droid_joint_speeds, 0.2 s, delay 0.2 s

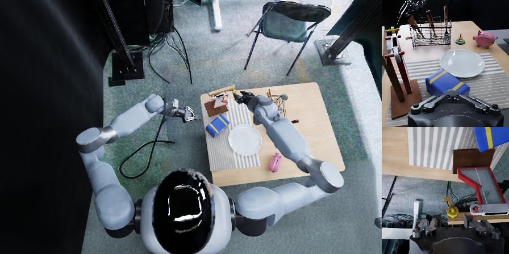R joints -22 27 -21 97 -100 37 -12, 605 -293 231, 67 23 -71, -27 96 5, 41. L joints -1 -60 57 -71 -42 4 47, 481 -92 161, -7 -82 -57, -100 9 0, 0. Camera 33 -9 1393, 31 -2 -95, -2 -100 1

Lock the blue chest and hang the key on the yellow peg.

[0.02, 0.01, -0.03, -0.02, 0.00, -0.01, 0.00, 0.59, 0.00, 0.00, 0.00, 0.00, 0.00, 0.00, 0.00, 1.00]
